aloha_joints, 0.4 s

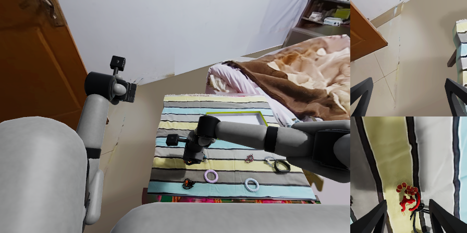R joints -36 21 -70 -91 5 59 -34, 432 -3 31, 2 17 -98, 98 -18 -1, 50. L joints -3 19 4 -127 9 75 0, 596 274 244, 75 12 -65, -2 -98 -21, 89. Torso joints 445. Base. Camera 66 59 659, 69 0 -72, 1 -100 1
[-0.045, 0.334, 0.068, -2.218, 0.156, 1.315, 0.008, 0.99, -0.636, 0.375, -1.221, -1.586, 0.087, 1.027, -0.585, 0.56, 0.445, 0.000, 0.000, 0.000]

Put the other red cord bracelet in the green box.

[-0.045, 0.334, 0.068, -2.218, 0.156, 1.315, 0.008, 0.99, -0.621, 0.351, -1.221, -1.540, 0.069, 1.005, -0.585, 0.57, 0.445, 0.000, 0.000, 0.000]
